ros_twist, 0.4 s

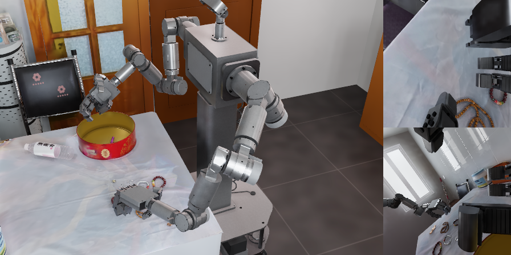R 491 -168 270, 26 94 23, -42 -11 90, 95, tips -59 -42 149, -89 -149 147, -65 -170 144, -5 -90 64. L 491 327 57, 2 2 -100, 77 -64 0, 52, tips -58 80 131, -65 137 125, -44 166 129, -11 105 32. Base. Camera 763 1516 1271, -32 -76 -56, -92 39 0

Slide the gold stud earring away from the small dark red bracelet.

right_twist: {linear: {x: 0.000, y: 0.000, z: 0.000}, angular: {x: 0.00, y: 0.00, z: 0.00}}
right_gripper: {position: 0.099}
right_thumb: {thumb_x: 0.000, thumb_y: 0.000, thumb_z: 0.000}
right_index: {index_x: 0.000, index_y: 0.000, index_z: 0.000}
right_middle: {middle_x: 0.000, middle_y: 0.000, middle_z: 0.000}
right_ring: {ring_x: 0.000, ring_y: 0.000, ring_z: 0.000}
left_twist: {linear: {x: 0.000, y: 0.000, z: 0.000}, angular: {x: 0.00, y: 0.00, z: 0.00}}
left_gripper: {position: 0.056}
left_thumb: {thumb_x: 0.000, thumb_y: 0.000, thumb_z: 0.000}
left_index: {index_x: 0.000, index_y: 0.000, index_z: 0.000}
left_middle: {middle_x: 0.000, middle_y: 0.000, middle_z: 0.000}
left_ring: {ring_x: 0.000, ring_y: 0.000, ring_z: 0.000}
cmd_vel: {linear: {x: 0.046, y: -0.020}, angular: {z: 0.019}}
